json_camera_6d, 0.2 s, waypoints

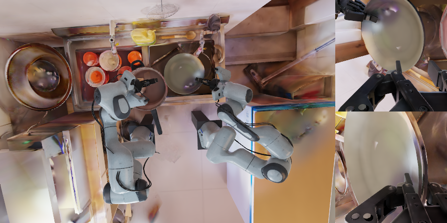R 192 -200 1228, -66 -36 66, 69 8 72, 17. L -80 -169 1093, 66 -30 69, -70 6 71, 44. Camera 1525, 0 18 -98
{"right": {"position": [0.192, -0.200, 1.228], "rotation": [0.311, -0.931, -0.192, 0.687, 0.080, 0.722], "gripper": 0.017}, "left": {"position": [-0.080, -0.169, 1.093], "rotation": [0.255, 0.952, 0.168, -0.704, 0.063, 0.707], "gripper": 0.044}}

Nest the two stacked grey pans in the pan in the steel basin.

{"right": {"position": [0.177, -0.196, 1.202], "rotation": [0.326, -0.924, -0.202, 0.607, 0.041, 0.793], "gripper": 0.000}, "left": {"position": [-0.080, -0.166, 1.093], "rotation": [0.252, 0.952, 0.173, -0.706, 0.059, 0.706], "gripper": 0.043}}
